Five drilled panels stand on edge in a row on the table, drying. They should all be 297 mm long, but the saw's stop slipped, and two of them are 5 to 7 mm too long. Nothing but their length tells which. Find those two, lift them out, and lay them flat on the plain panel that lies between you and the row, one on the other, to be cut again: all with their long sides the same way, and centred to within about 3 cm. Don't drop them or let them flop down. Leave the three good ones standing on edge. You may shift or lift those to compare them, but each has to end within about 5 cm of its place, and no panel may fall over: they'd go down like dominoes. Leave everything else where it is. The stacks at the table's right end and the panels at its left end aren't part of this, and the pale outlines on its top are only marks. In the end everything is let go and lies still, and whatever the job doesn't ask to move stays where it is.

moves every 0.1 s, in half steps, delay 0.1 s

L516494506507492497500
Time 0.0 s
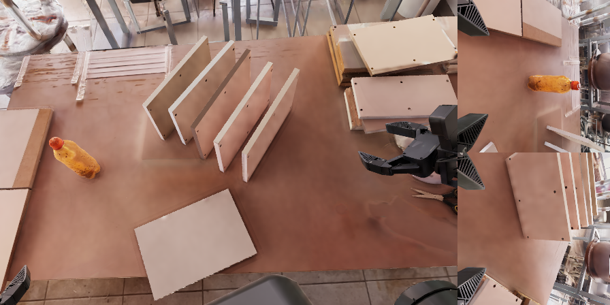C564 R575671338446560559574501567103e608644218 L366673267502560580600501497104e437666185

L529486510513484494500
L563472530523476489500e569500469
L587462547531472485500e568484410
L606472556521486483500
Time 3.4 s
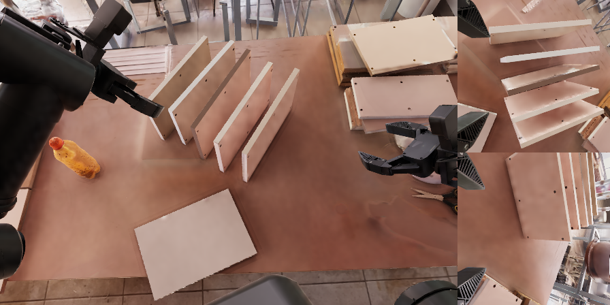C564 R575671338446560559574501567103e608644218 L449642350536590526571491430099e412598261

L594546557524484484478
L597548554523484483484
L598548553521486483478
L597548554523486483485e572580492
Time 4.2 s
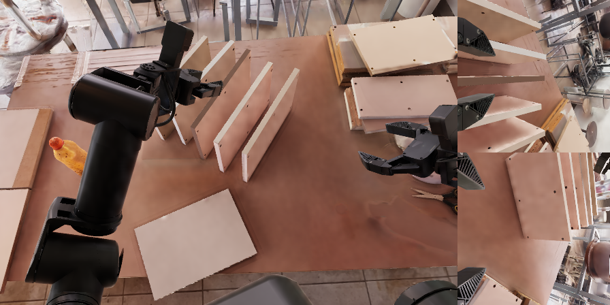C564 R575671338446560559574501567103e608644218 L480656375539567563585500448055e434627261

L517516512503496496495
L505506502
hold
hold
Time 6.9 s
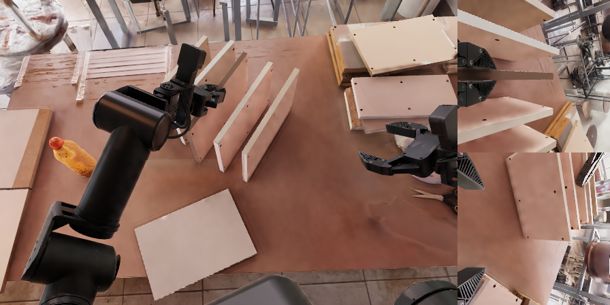C564 R575671338446560559574501567103e608644218 L482670376538566564586500449015e430629259

L438452403506504499490
L430474396504504500490e407534420
L430488391504504500490e409530412
L427486393505504502490
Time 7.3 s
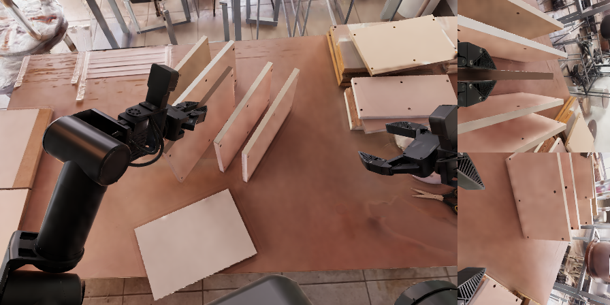C564 R575671338446560559574501567103e608644218 L471664356540566564585500447015e413635245

L425486394505504502490
L426488391504504500490
L427488389504504500490
L428490390504504503490
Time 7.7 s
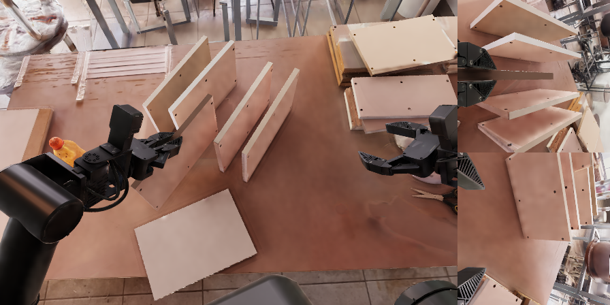C564 R575671338446560559574501567103e608644218 L456663334541565564583502444015e397638225

L439492385508508507490
L448496381511512510490
L486506387519522516490
L516520395524528522490e467428365
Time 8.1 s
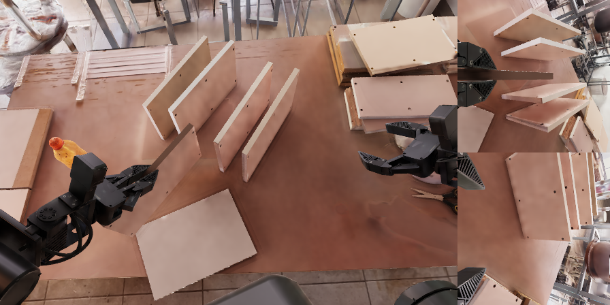C564 R575671338446560559574501567103e608644218 L445662312542562566579511439015e384630198

L547524404525534524490e481434400
L561530413524534522490
L562526422524534522490
L561524424526532523490
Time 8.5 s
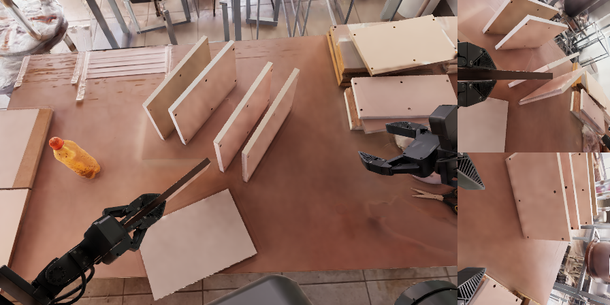C564 R575671338446560559574501567103e608644218 L452665296546556568560537429015e380617180

L561520429523532520490
L559518434520530519490
L546508452518522514490
L536500465514516507490
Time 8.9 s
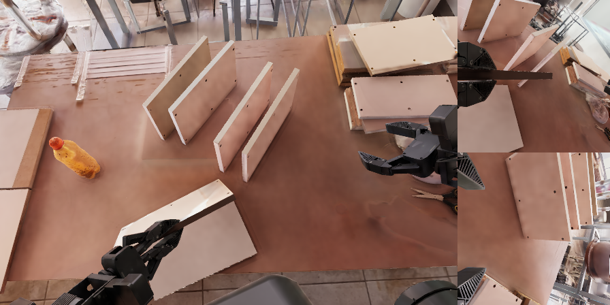C564 R575671338446560559574501567103e608644218 L462670284551553567537557427015e377607177

L523496483508510503490
L513492494
L507488501
L508486503
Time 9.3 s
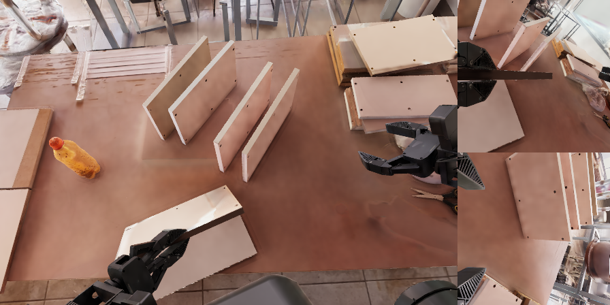C564 R575671338446560559574501567103e608644218 L465671280554552566531560427015e377606177

L509486505
L509486505
L506488504
L504492503
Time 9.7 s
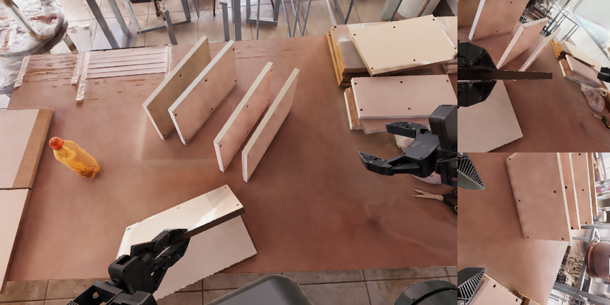C564 R575671338446560559574501567103e608644218 L465670280554552566532561427015e377606177

L501494502
hold
hold
hold
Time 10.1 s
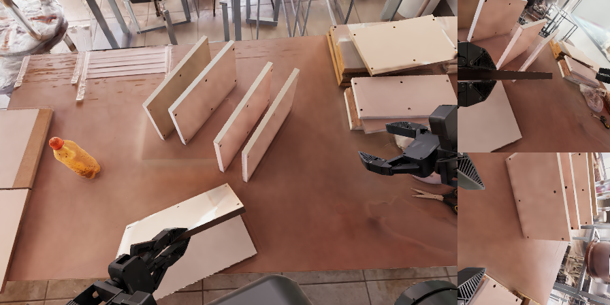C564 R575671338446560559574501567103e608644218 L466670280554551567531561427015e377606176

hold
L505520487511500504490
L509542473520500508490
L513570454520498508490
L515576448522498509490
L518574449523498511490
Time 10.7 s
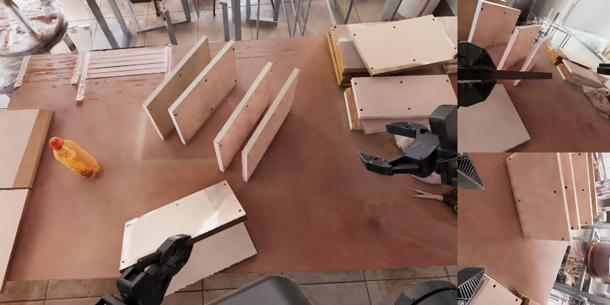C564 R575671338446560559574501567103e608644218 L467676277551542575526575440015e380611173

L517574452523498511490
L515570457527498509490
L514570460528500511490
L513568467526498512490
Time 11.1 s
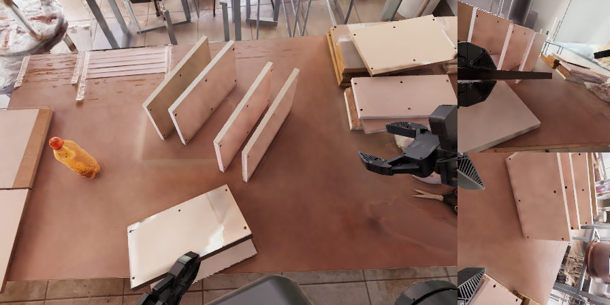C564 R575671338446560559574501567103e608644218 L470689269548529583518589458015e387622165

L511562472526498512490
L507548483511498504514
L503536492492498497513e518516491
L498526501479500492522
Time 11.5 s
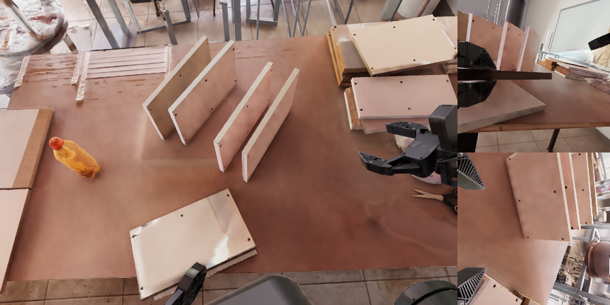C564 R575671338446560559574501567103e608644218 L472698265546521586514594470020e394631161

L496530500471500490515
L495522503470500488517
L493520503468500489511
L497516495482500495507
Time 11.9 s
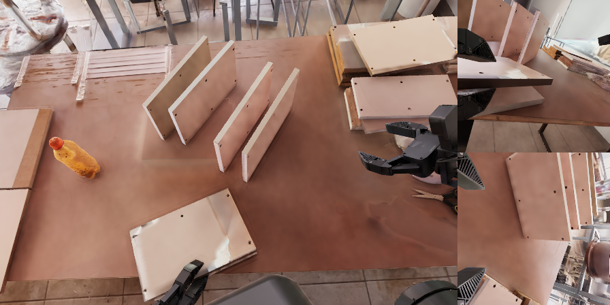C564 R575671338446560559574501567103e608644218 L472703266548534581522585452041e393630162

L502512486
L508516474
L511522468
L510524469
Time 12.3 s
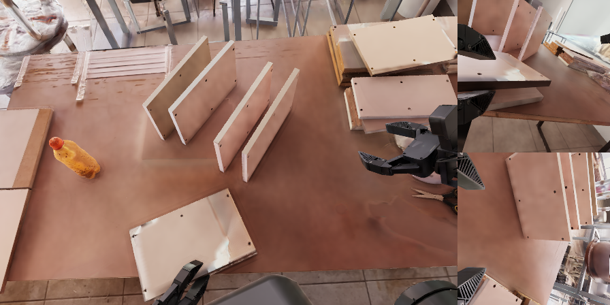C564 R575671338446560559574501567103e608644218 L472703264549535580523583449046e393629162

L508524474
L508522474
L509520472
L506516475
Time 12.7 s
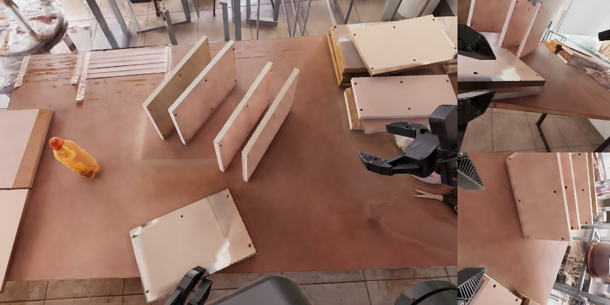C564 R575671338446560559574501567103e608644218 L474705261549535580523583449046e393630161

L502518481494500501500
L498516487
L498516487
L498516487
L498516487
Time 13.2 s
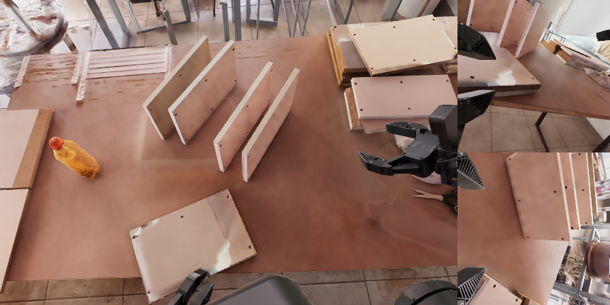C564 R575671338446560559574501567103e608644218 L475705260549535580523583449046e394630161

L497514490
L497508495
L499506498
hold
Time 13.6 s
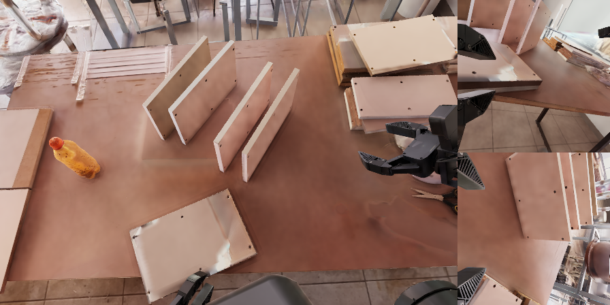C564 R575671338446560559574501567103e608644218 L474707258549537579523582448046e394630161

hold
hold
hold
L493490499491500495500
L486480498484502490500
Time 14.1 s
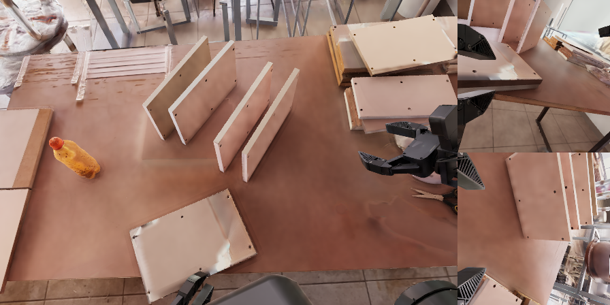C564 R575671338446560559574501567103e608644218 L474707258549538578524581446046e393628161

L474462497474504483500
L466454494464506480500
L467442505465506477500
L474438515466504476500
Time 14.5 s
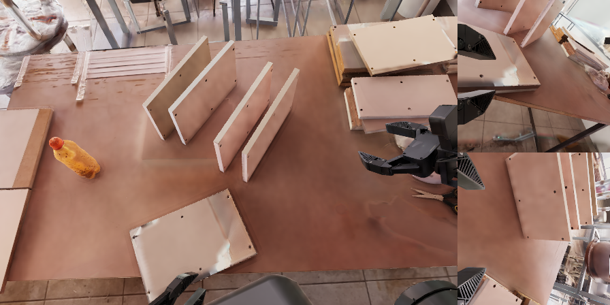C564 R575671338446560559574501567103e608644218 L469701257556547568534562429046e385618166

L502432555476494478500
L531426589488484479500
L553418606496478478500
L556418608499476479500
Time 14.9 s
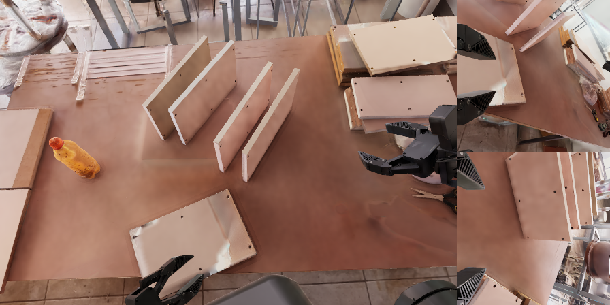C564 R575671338446560559574501567103e608644218 L471689268559550563547542422046e383616171

L557418610499476479500
L560414611498476477500e590642526
L560412611500476476500e603640553
L561410613500476476500
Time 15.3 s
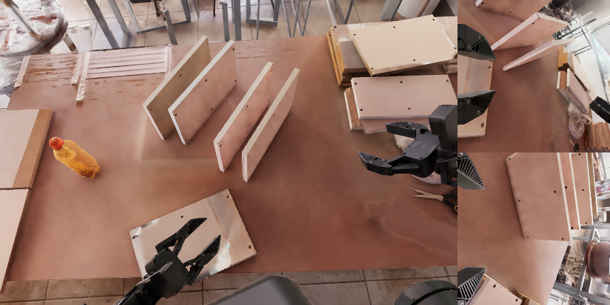C564 R575671338446560559574501567103e608644218 L481678288553547570565530430046e397640174

L562416612498478477500
L563414614499480479500
L562428617496482482500
L563436618493484486500
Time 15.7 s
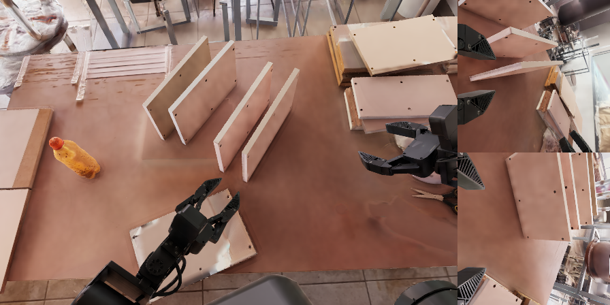C564 R575671338446560559574501567103e608644218 L492666309548544576579517441046e419660195

L566448619490486489500
L567454621489488492500
L566468619487492495500
L564476620486496498500
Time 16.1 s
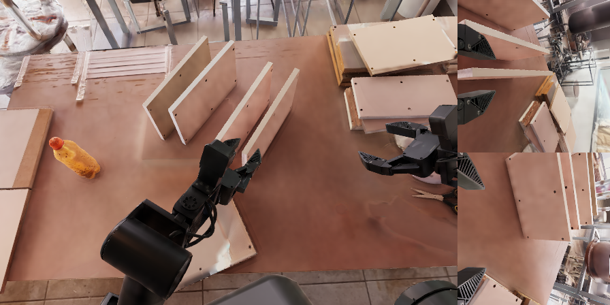C564 R575671338446560559574501567103e608644218 L504660331543549576585506448046e440661223

L554486614486496502500
L535492621486494507500e450372650
L525492599488496508500e461380618
L502492579494496510500
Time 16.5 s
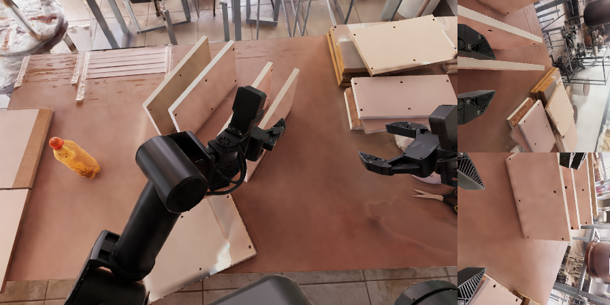C564 R575671338446560559574501567103e608644218 L517660350543558569586498448046e440645248

L499492540
L497492517
L500496504
hold
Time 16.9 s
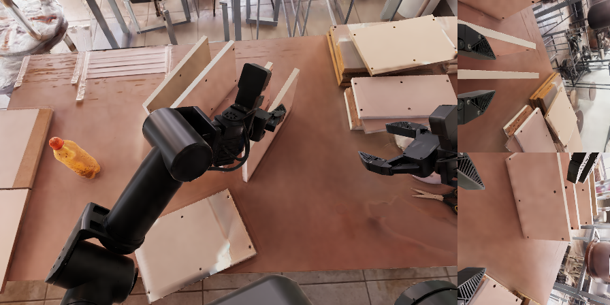C564 R575671338446560559574501567103e608644218 L517659358541561568586500449046e438635257

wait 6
L501520506
L502540514
L504556513
L504558513e494496501
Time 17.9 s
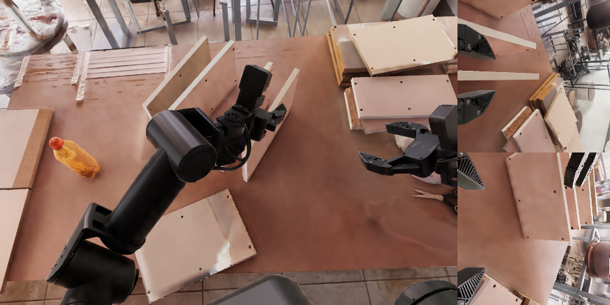C564 R575671338446560559574501567103e608644218 L518663360541560569586500449046e438635257

L506548508e491492504
L497536508
L498520505501500502486
L499512503500500500486
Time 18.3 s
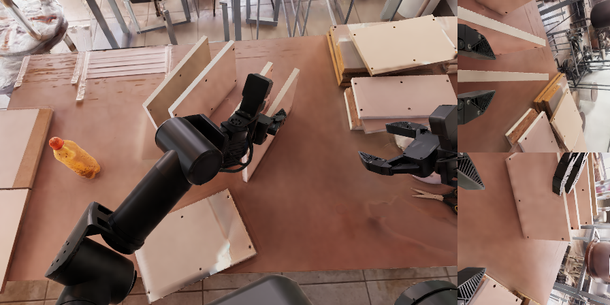C564 R575671338446560559574501567103e608644218 L519671362540560569586500449045e437634257

L502506499500502500460e494490505
L502506499498500501464e492490506
L495502503501500502475
L496500502500500500486
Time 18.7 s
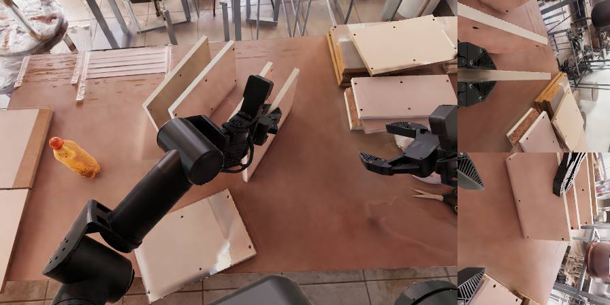C564 R575671338446560559574501567103e608644218 L520672362541560569586500449015e437633258

L496500502500500500486
L496500502500500500486
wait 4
L493476490
L487452482
L471428454503504501490
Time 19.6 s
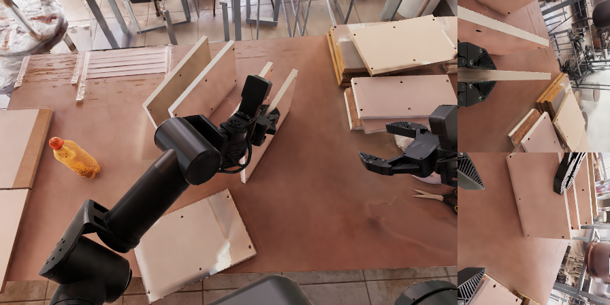C564 R575671338446560559574501567103e608644218 L518672360540562568586500449015e434633257

L458406431506506499490
L439430414509510500490
L429466403507512501490e396510441
L421490396504512505490e398510429
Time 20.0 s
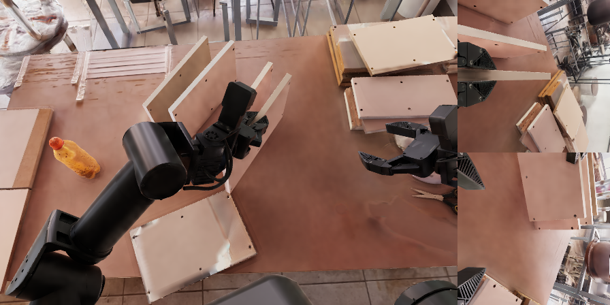C564 R575671338446560559574501567103e608644218 L508660345543561567583503444015e421634251

L420490397507512505490
L424486397509512505490
L427490393509514505490
L427496393514520511490
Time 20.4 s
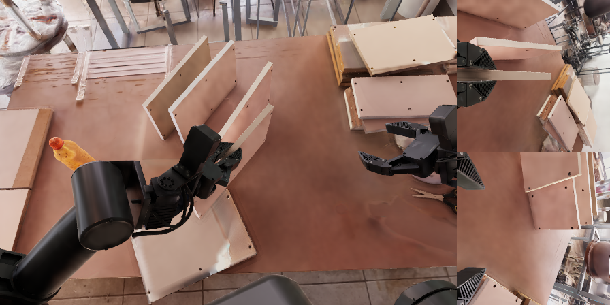C564 R575671338446560559574501567103e608644218 L493659323546561565577508437015e401634235

L425500394521522516490e409468364
L436508398527524520490e419454354
L450516400529528519490
L455524402528530522490
